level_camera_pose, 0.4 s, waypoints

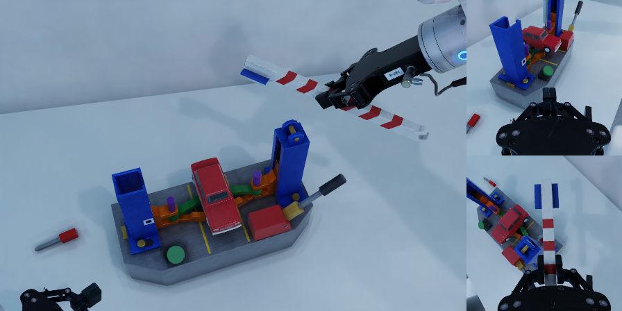R 121 485 408, -64 75 17, 43 17 89, 14. L -162 574 183, 67 27 69, 71 -1 -70, 0. Camera 731, 0 84 55, 100 0 0
R530621352436575517543517589014 L459644296567527569571499430000

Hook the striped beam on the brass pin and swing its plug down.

R504610342420559491499513599000 L459644296568527569571499430000
